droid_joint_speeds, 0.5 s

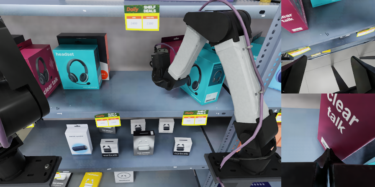R joints 32 125 54 54 42 1, 477 -146 47, 96 -19 -21, -15 -97 18, 0. L joints 56 39 45 -70 56 59, 170 341 201, 82 -26 -51, -30 -95 0, 86. Camera -256 -4 424, 84 -3 -55, -3 -100 1

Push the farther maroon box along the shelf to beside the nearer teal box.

[0.00, 0.00, 0.00, 0.01, 0.01, 0.00, 1.00, 0.00, 0.00, 0.00, 0.00, 0.00, 0.00, 0.00]
